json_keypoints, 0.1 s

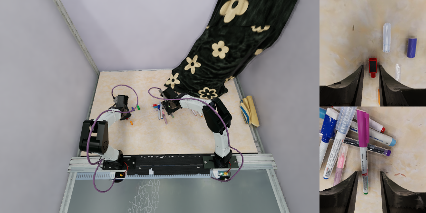R 347 -22 17, 35 25 -90, 55 -83 -2, 40. L 318 297 18, 49 21 -85, 42 -91 2, 26. Camera -159 27 963, 50 2 -87, -1 -100 -3
{"right": {"points": [305.1, -51.5, 125.6, 330.9, 3.6, 17.8, 364.1, -46.7, 16.9]}, "left": {"points": [259.9, 271.8, 119.5, 328.1, 276.0, 18.2, 308.6, 317.9, 17.3]}}

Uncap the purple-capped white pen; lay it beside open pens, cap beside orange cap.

{"right": {"points": [305.8, -46.0, 113.1, 332.1, 7.0, 4.4, 365.1, -43.8, 4.5]}, "left": {"points": [261.8, 271.7, 122.8, 331.4, 275.7, 22.3, 311.2, 318.2, 21.0]}}
